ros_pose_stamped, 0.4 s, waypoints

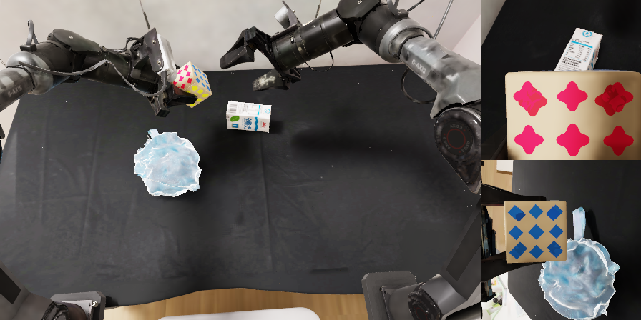R 412 -23 228, 7 81 -59, 13 -59 -80, 98. L 421 93 182, 21 -75 -63, -97 -25 -2, 56. Camera -6 3 684, 45 -2 -89, -5 -100 0
right_pose: {position: {x: 0.4119, y: -0.0230, z: 0.2278}, orientation: {x: -0.890, y: -0.042, z: -0.061, w: 0.450}}
right_gripper: {position: 0.0979}
left_pose: {position: {x: 0.4214, y: 0.0927, z: 0.1823}, orientation: {x: 0.712, y: -0.557, z: 0.344, w: 0.254}}
left_gripper: {position: 0.0556}

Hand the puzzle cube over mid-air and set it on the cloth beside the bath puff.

right_pose: {position: {x: 0.3929, y: -0.0698, z: 0.2370}, orientation: {x: -0.914, y: -0.048, z: -0.079, w: 0.395}}
right_gripper: {position: 0.0992}
left_pose: {position: {x: 0.4310, y: 0.1471, z: 0.1675}, orientation: {x: 0.728, y: -0.583, z: 0.287, w: 0.220}}
left_gripper: {position: 0.0152}
